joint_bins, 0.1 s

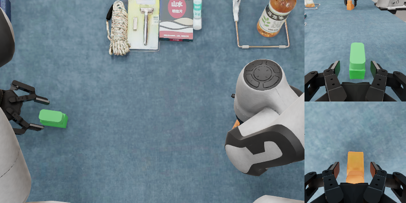R joints -18 -3 24 -172 -28 164 106, 275 -219 33, -5 -15 -99, -89 46 -3, 60. L joints 4 32 35 -137 -52 96 134, 295 326 41, -9 -87 -49, -100 10 0, 60. Camera 24 27 1001, 31 1 -95, 2 -100 0

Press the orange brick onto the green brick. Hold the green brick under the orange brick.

128 128 128 128 127 127 129 180 128 128 128 128 128 128 128 180
